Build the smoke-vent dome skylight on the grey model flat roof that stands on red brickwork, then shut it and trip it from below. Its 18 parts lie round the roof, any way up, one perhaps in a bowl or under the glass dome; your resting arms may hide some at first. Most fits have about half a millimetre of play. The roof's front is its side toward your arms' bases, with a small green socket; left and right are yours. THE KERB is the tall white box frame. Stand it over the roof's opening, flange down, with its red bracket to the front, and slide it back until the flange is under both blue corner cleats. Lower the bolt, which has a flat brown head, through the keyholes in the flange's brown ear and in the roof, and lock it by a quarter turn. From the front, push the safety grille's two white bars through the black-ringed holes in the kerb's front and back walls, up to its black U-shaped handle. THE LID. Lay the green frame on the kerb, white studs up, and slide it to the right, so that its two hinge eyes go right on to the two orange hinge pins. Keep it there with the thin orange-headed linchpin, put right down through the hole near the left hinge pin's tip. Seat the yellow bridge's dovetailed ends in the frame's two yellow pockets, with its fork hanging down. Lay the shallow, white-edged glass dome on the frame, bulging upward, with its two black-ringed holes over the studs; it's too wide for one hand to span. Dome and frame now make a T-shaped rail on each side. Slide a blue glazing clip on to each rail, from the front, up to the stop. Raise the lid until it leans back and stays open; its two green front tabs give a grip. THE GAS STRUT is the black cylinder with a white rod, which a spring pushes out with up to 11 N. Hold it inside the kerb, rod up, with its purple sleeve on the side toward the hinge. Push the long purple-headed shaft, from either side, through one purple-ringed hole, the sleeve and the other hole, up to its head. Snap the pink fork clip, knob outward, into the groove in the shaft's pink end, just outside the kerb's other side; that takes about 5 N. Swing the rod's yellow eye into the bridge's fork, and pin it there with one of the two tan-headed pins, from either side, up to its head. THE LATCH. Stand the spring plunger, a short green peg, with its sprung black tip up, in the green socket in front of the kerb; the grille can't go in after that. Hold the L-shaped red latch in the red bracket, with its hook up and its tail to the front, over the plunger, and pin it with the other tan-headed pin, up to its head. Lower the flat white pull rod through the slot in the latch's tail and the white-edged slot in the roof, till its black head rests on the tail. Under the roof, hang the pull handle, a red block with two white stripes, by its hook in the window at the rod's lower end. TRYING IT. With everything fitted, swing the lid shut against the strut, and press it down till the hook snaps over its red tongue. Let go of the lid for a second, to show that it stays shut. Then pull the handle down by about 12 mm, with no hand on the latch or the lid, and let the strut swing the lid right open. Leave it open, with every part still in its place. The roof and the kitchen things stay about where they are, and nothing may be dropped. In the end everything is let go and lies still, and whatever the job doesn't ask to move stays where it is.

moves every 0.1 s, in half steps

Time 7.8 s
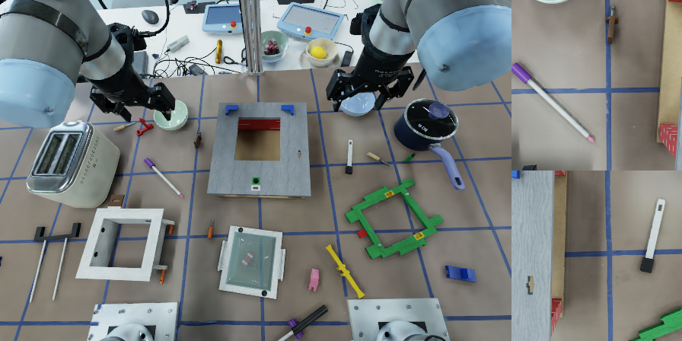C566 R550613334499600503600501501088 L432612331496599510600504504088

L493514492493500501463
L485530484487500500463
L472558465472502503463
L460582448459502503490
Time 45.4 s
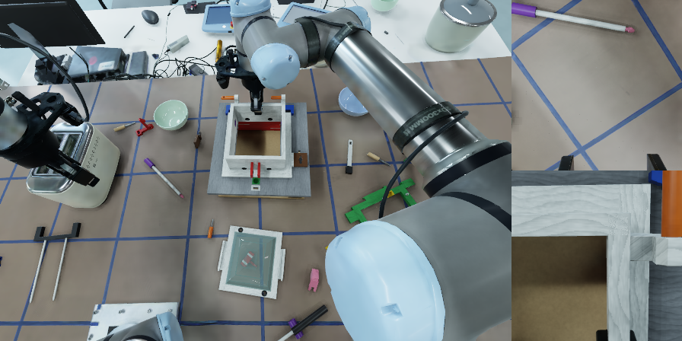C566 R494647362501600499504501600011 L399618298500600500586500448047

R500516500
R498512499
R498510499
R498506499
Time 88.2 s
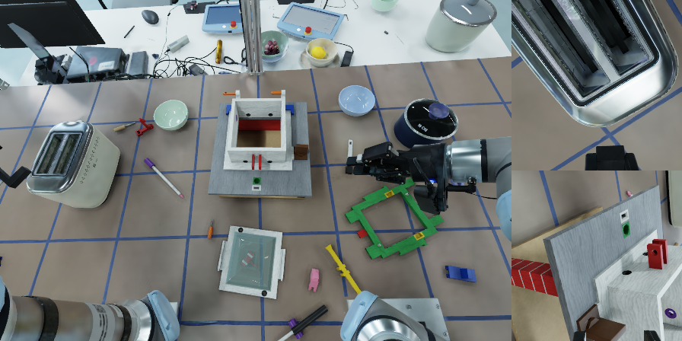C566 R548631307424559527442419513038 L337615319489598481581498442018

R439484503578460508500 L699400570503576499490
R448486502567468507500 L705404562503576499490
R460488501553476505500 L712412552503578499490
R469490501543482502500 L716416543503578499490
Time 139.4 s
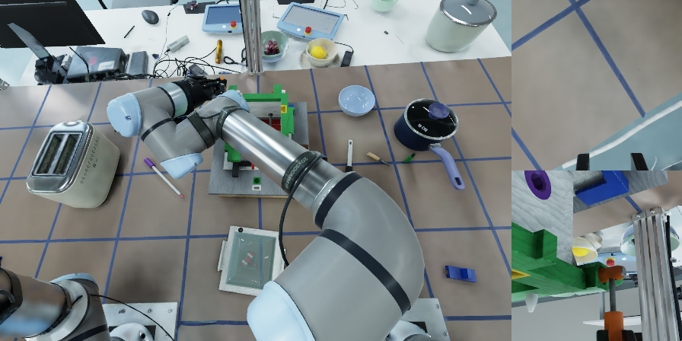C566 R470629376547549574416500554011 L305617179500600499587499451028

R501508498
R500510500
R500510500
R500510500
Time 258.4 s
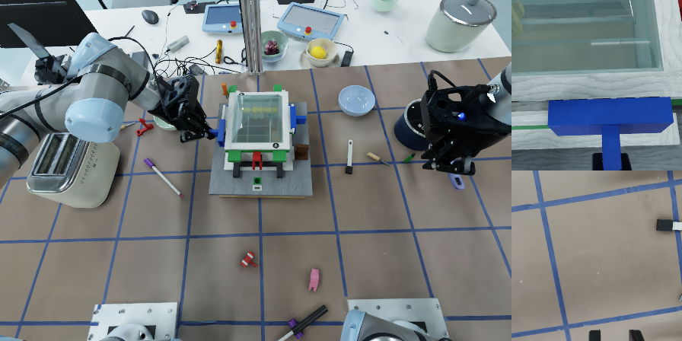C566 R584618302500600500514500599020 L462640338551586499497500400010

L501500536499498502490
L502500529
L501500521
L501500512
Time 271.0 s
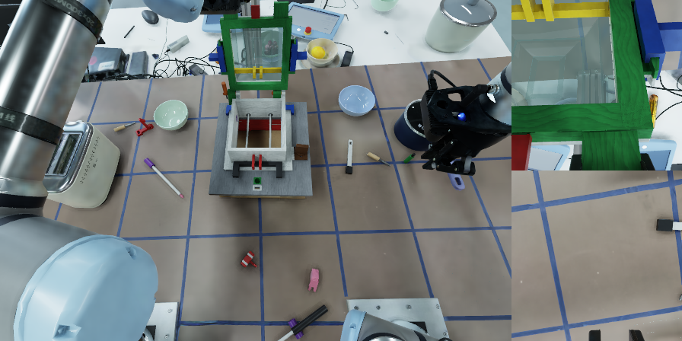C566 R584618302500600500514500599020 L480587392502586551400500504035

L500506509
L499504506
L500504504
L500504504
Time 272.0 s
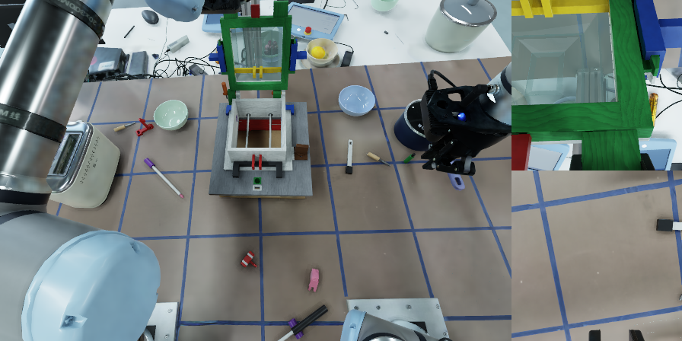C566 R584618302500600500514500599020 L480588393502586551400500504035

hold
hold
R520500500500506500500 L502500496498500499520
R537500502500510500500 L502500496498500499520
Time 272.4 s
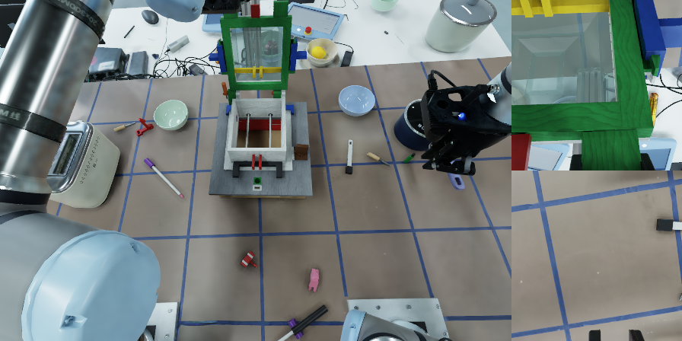C566 R585618302500600500514500599020 L480588393502586551400500504035

R574500497500522500500 L502500496498500499520
R604500495500530500500 L501502498498500499520
R646500484498542499500 L500484491498500499513
R677500474498552499500 L499470482
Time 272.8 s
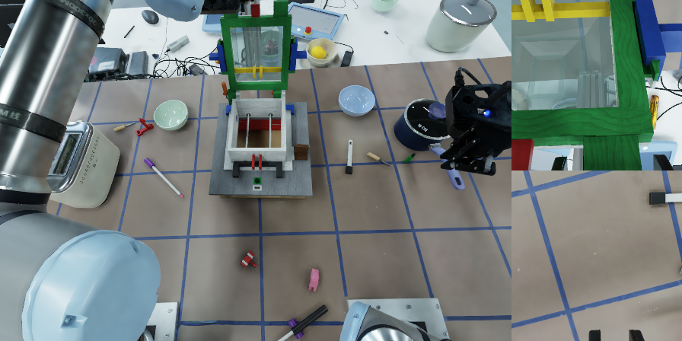C566 R596618301500600500526500597020 L480588392502586550400500504055

R701500457498560499500 L498446471
R717498442499564497500 L499428460
R719498423501568498500 L522440444497504501500
R719498408501570498500 L547460432495510502500
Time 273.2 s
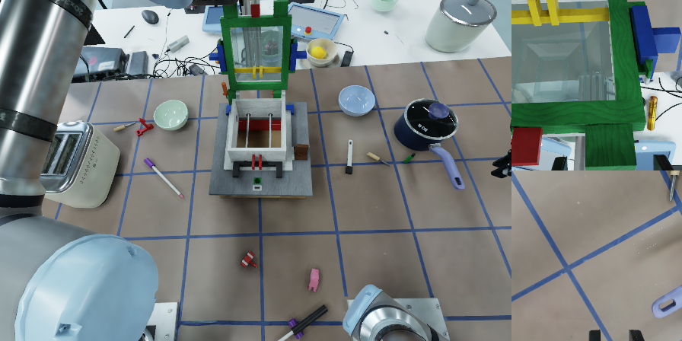C566 R618618297501600499546500589020 L480583389502587549400500504055

R714498390501570498500 L581498416492516503500
R707498378501570498500 L606526404488520503500
R696498359501570498500 L627554387485526504500
R685498348500570500500 L640574373482530505500
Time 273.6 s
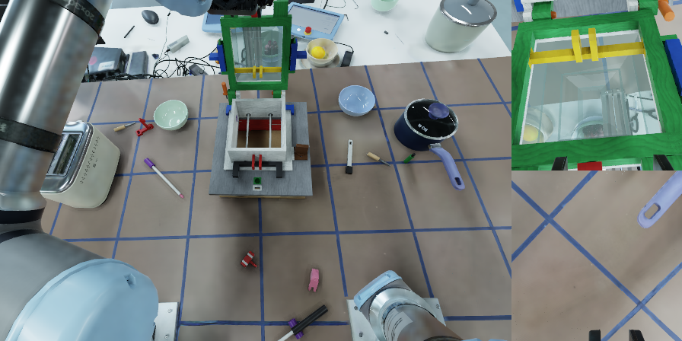C566 R644618284501600499570500571020 L490583379504589546401500510055

R672498333500570500500 L646584361481532507500
R660498321498570499500 L646590352481534507500
R646498310498570499500 L641592343481534509500
R635498300499570497500 L637594339481534509500
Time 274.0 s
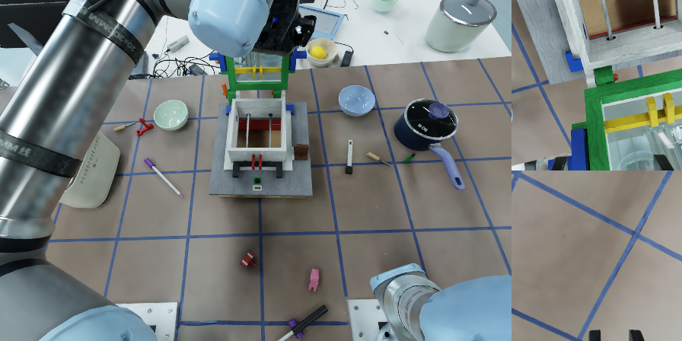C566 R667618261501600499589500545020 L509595361508593536403498525055

R618496288499570497500 L629594331481534509500
R604496281501570498500 L623594326481534509500
R585496275501570498500 L613594319481534509500
R570496270501570498500 L606594315480534510500
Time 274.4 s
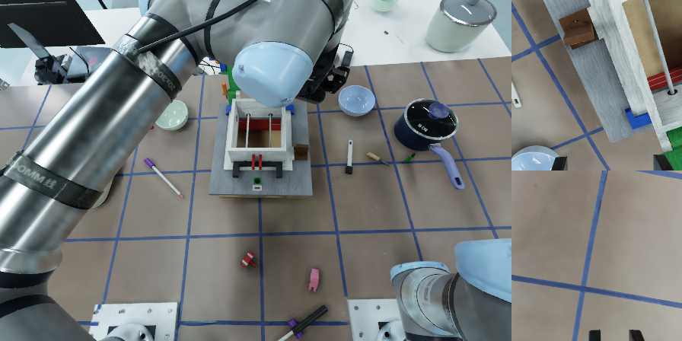C566 R680617235502600498599499517020 L525607340509596527408497539055

R550496278500566500500 L598594309480534510500
R536496285500562500500 L588594305480534510500
R520496304500556500500 L578594300482534511500
R510496322500552500500 L570592297482534511500
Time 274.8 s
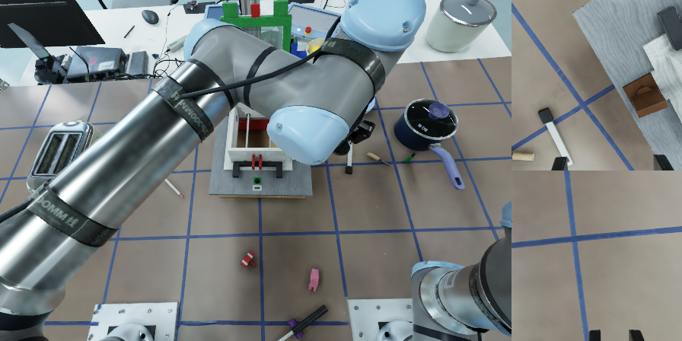C566 R685617213501600498600499494020 L535618321508598518413497550055

R502496349500544500500 L560592294482534511500
R497496369500538500500 L550590292481534513500
R493498397500530500500 L541590289482534514500
R491498419498524499500 L531590287482534514500
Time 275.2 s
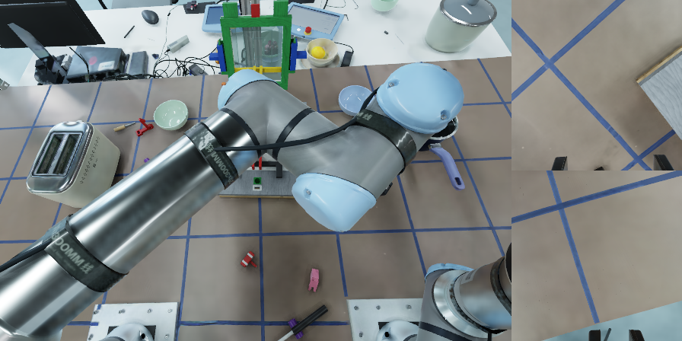C566 R685616193501600498597498475020 L543631293504600509422497563055

R494498446498516499500 L518588286482534514500
R495498467498510499500 L510588284482534514500
R498500481 L498586287484534515500
R498500490 L489584287484534515500
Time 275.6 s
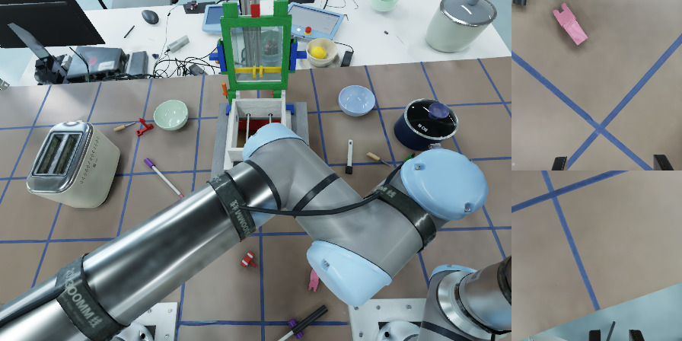C566 R685616188501600497595498470020 L544642267498600501432498574055

R500502496 L479578298484532515500
R499500497 L473574311486530516500
L468564331487528514500
L467558348490526513500
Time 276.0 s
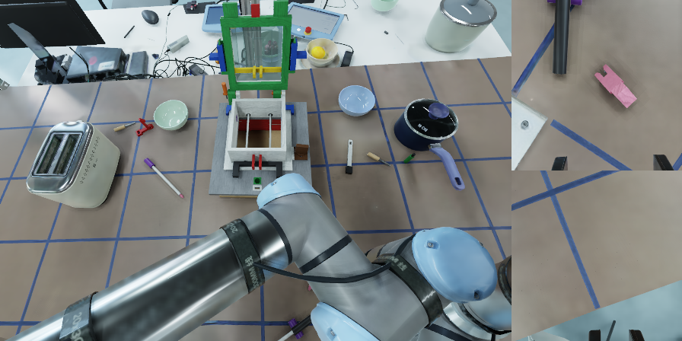C566 R685616188501600497595498469020 L542651244492600495442499582055

L467548372490522511500
L467542390491518509500
L472532412495514506500
L477524432496512505500
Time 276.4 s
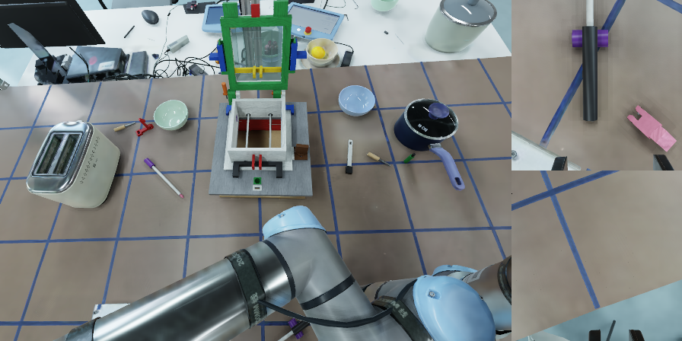C566 R685616188501600497595498469020 L538656231487599493449500586055

L484514453496508503500
L491508472
L494502484
L497500492
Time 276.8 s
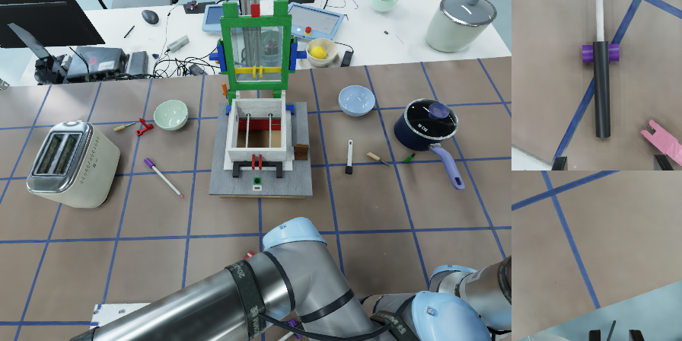C566 R685616188501600497595498469020 L537658227486599492451500587055

L498498495
L497498496
hold
hold
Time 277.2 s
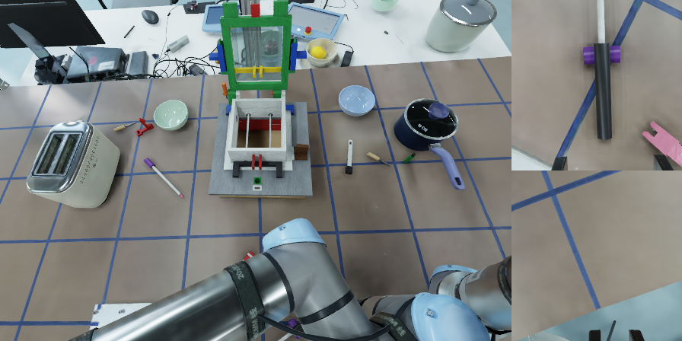C566 R684616188501600497595498469020 L536658226486599492451500587055

hold
hold
hold
L496514498500500500482
L491528496500500500482
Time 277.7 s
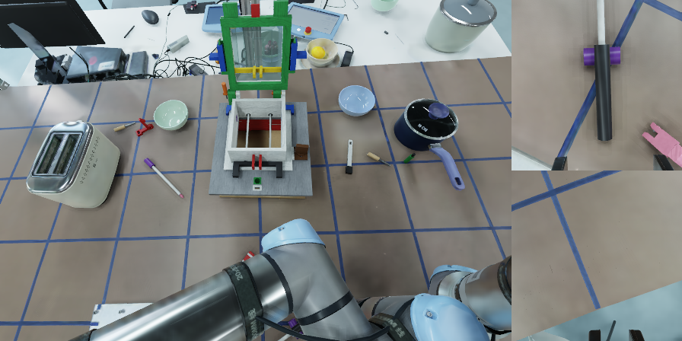C566 R685616188501600497595498469020 L536658226486599492451500587054

L479556488500500500482
L471578482
L460604477
L452620471
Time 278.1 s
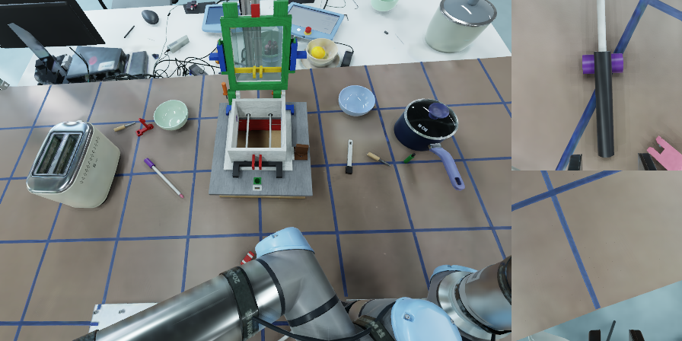C566 R685616188501600497595498469020 L533667224486599492452500587037

L448626469
L445626470
L451616473
L456606475
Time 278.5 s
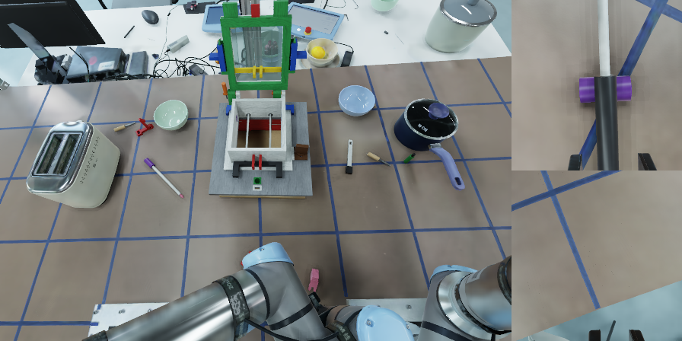C566 R685616188501600497595498469020 L527681220486599492452500588037

L465594480
L474586486
L481572489
L485562493
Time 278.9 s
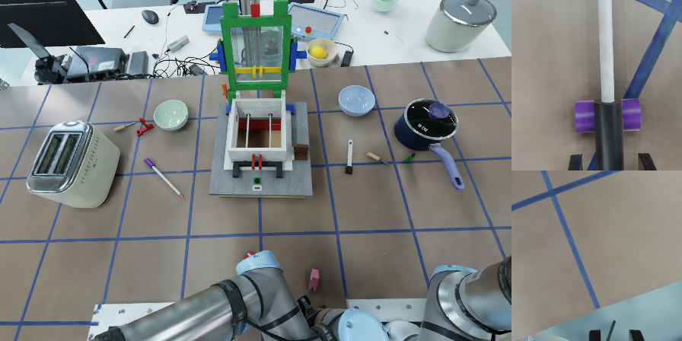C566 R685616188501600497595498469020 L523691218486599492452500588037

L491544496
L495528497
L498518499
L498510499
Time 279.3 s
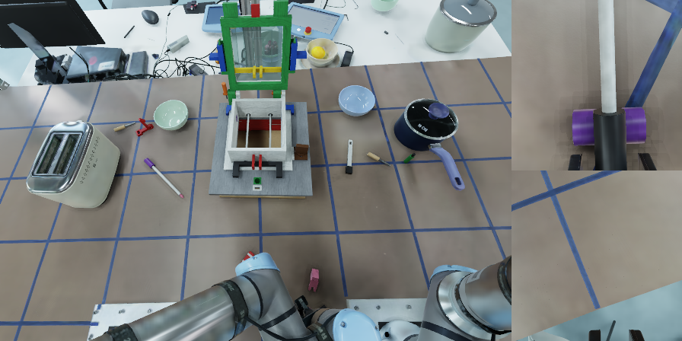C566 R685616188501600497595498469020 L522695218486599492452500588037

L500506500
L500504500
hold
hold
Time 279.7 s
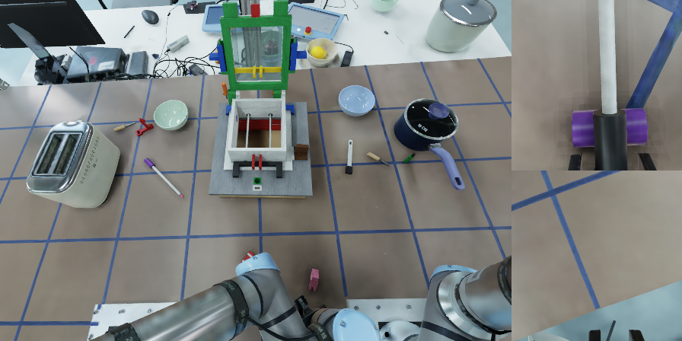C566 R685616188501600497595498469020 L522696218486599492451500587037

hold
hold
L502498501500500500464
L502498501500500500464
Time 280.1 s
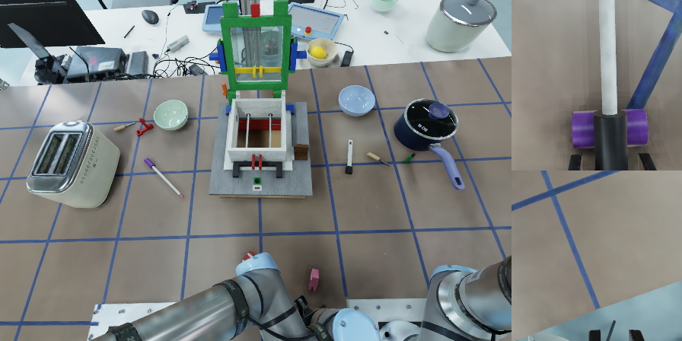C566 R685616188501600497595498469020 L522696218486599492451500587036

L502498501500500500464
hold
L500500500500500500479
L498500499500500500482
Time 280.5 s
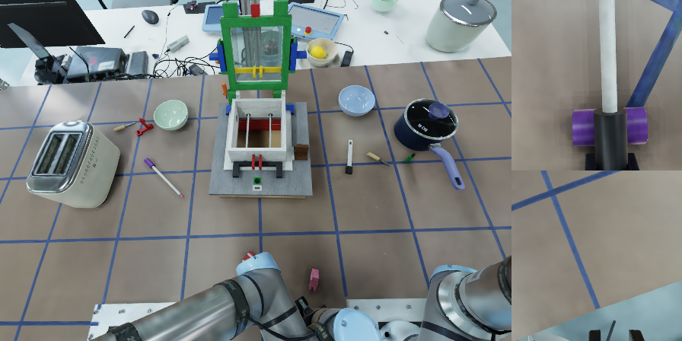C566 R685616188501600497595498469020 L522696218486599492451500587019

L498500499500500500482
L498500499500500500482
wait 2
R506496516501500498516 L500482500
R512492532501502498516 L500466500
R520482567502504496516 L500440500
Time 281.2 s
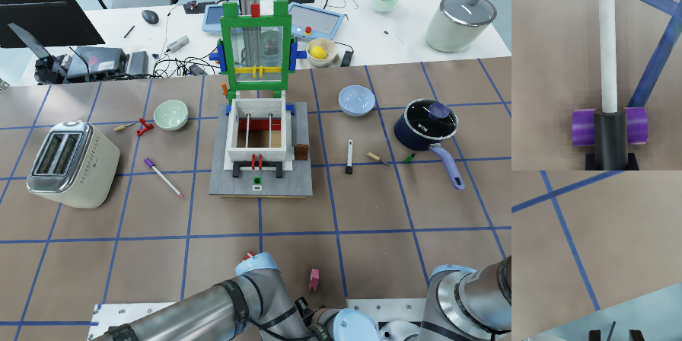C566 R685616189501600497595498469027 L522694218485599491451500587019

R528472597501506494516 L504418502
R531460638502508492500 L510410522505482494490
R532452669502510490500 L518408542508466488490
R524444694505512489500 L526406576511440481490
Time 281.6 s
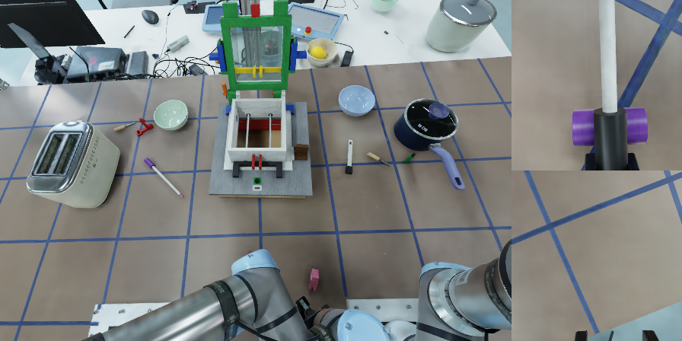C566 R689612204504600497594495466036 L523684220488599492446500584019

R514440712508514488500 L533406604513418473490
R498438722510514489500 L536402631513398467490
R485438727510514489500 L536398651513386462490
R469438728511514492500 L530392664511378457490
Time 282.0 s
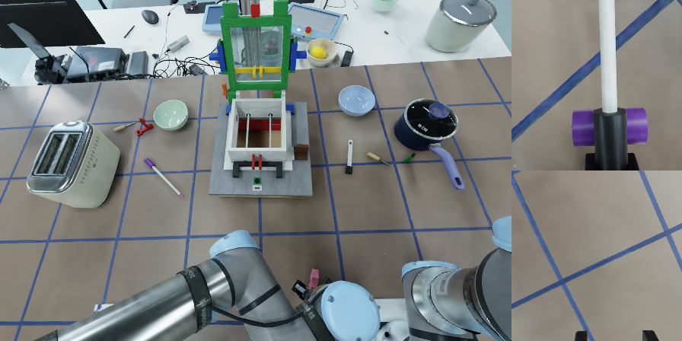C566 R690605230509600500591492460036 L527673234503600496418505558019

R455438729512514492500 L521386673508372455490
R437438725514512493500 L510380677505370452490
R424438720514512493500 L501374679504370449490
R409438714515512496500 L487368679501370445490
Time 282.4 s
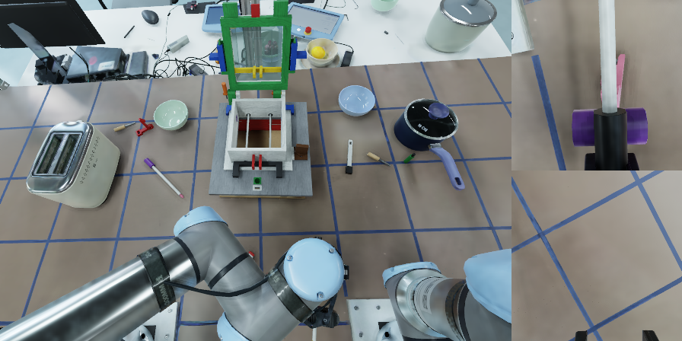C566 R684597257512599505589491455036 L529659255522597506403522508019

R397440708517512497500 L476362679499372445490
R380440700516512499500 L462356676497374441490
R370440693518512499500 L452352674494376438490
R357440685517512501500 L439348668494380433490
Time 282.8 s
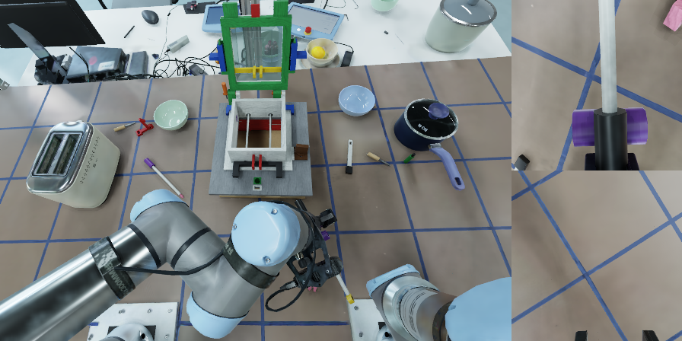C566 R670590281514598511586493450036 L526643276538590521420543459019

R346440675518512504500 L430344664493382430490
R334440663517512506500 L419342654492386428490
R325440654519510507500 L409338648491390425490
R314440643518510508500 L401338637490396422490
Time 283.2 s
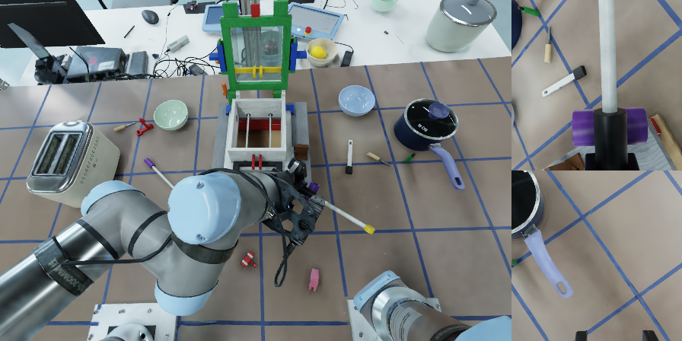C566 R654584299513598516584498446036 L518626293547580537457558431019

R306440633517510510500 L394336627491400421490
R299442618516510512500 L393344611492408423490
R291442608516510514500 L393350598493416426490
R285442592516510514500 L398364581494428431490
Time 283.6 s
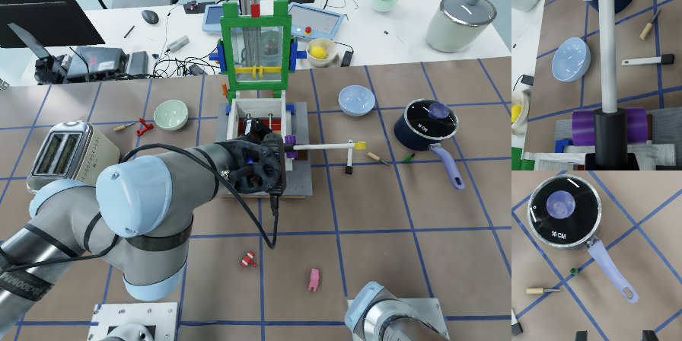C566 R631577315510597523581505442036 L506607308551566555508560421019

R281442581515510516500 L404376568496436437490
R275442565514508518500 L416394553498448444490
R272442555513508519500 L427408543499456451490
R268442538512508521500 L442428530498466462490
